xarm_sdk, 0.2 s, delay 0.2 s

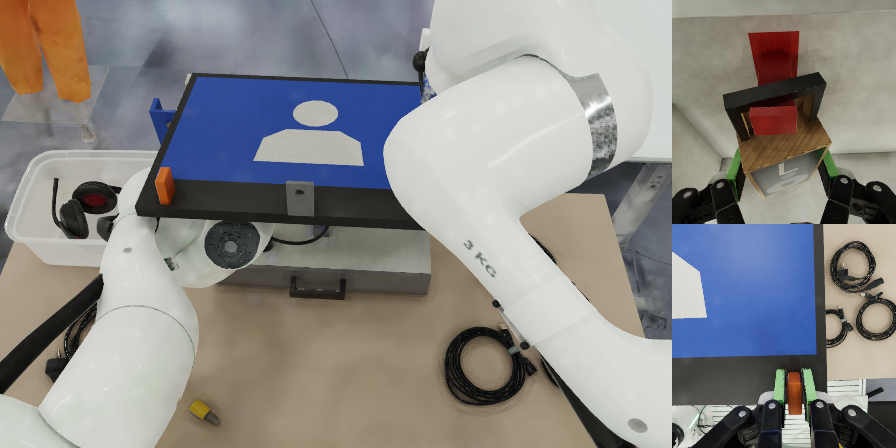R 460 -161 466, 21 0 -98, -4 -100 -1, 14. L 745 86 180, 87 -2 -50, -3 -100 -1, 64. Camera 24 -54 1009, 58 2 -82, 3 -100 0
right.set_servo_cartesian([460.2, -160.8, 465.7, -179.7, -12.4, -2.1])
right.set_gripper_position(138)
left.set_servo_cartesian([744.9, 86.4, 179.6, -179.0, -60.1, -2.5])
left.set_gripper_position(649)

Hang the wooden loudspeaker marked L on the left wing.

right.set_gripper_position(0)
left.set_servo_cartesian([744.9, 86.3, 179.7, -179.0, -60.1, -2.5])
left.set_gripper_position(773)
